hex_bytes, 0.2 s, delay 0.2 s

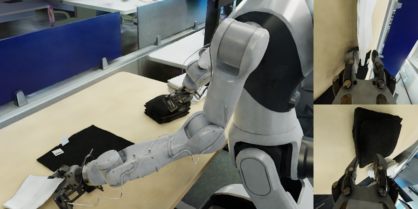R 94 666 1194, -33 86 38, -54 -50 67, 45. L -362 706 734, -89 41 21, -40 -91 8, 33. Camera 740, 0 48 88, 100 1 0

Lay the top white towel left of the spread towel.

7FA8188037F580080C9D68037BB7A598F7F1807A50
